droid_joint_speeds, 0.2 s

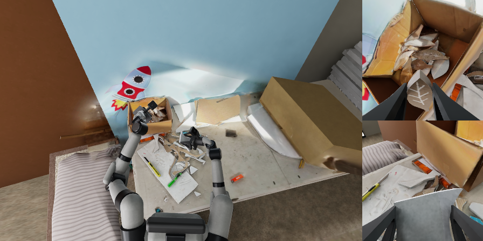R joints -3 10 -2 -117 -10 36 -76, 531 -35 169, 29 89 -36, 94 -33 -5, 59. L joints -34 26 -13 -107 -27 64 -59, 645 193 267, 67 -18 -72, -61 -69 -39, 28. Camera -83 1 1274, 56 -1 -83, 1 -100 3

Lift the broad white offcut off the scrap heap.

[0.27, -0.06, 0.26, -0.07, 0.47, -0.40, -0.32, 0.48, -0.17, -0.71, 0.36, 0.69, -0.03, 0.02, 0.45, 0.77]
